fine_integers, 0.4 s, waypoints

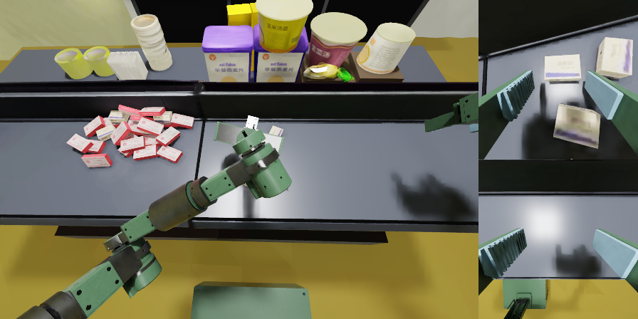R 624 -408 191, 37 0 -93, -1 -100 0, 86. L 692 22 44, 59 -2 -81, -19 -98 -12, 67. Base. Head 14 41. Camera 365 33 520, 46 3 -89, 2 -100 -2
62379,-40756,19100,-30825,95,-5864,8585,69167,2217,4448,-29175,3342,-9542,6686,0,0,0,2455,7133

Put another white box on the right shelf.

62367,-40750,19135,-30775,185,-5857,8583,68102,5195,10448,-29738,2122,-8375,6548,0,0,-5,2383,6959
